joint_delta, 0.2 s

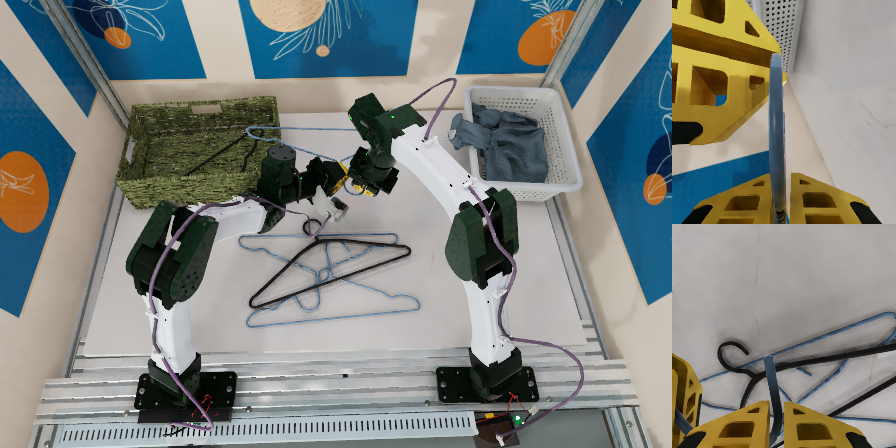R joints 29 121 117 -73 -6 58, 393 -70 159, 13 20 -97, -46 -86 -23, 5. L joints -29 113 66 27 30 105, 433 -25 159, 47 -83 -29, -7 30 -95, 4. Camera -167 -5 971, 50 0 -87, -2 -100 -1

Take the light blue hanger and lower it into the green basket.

R500500500500500500521 L500500501498500500496
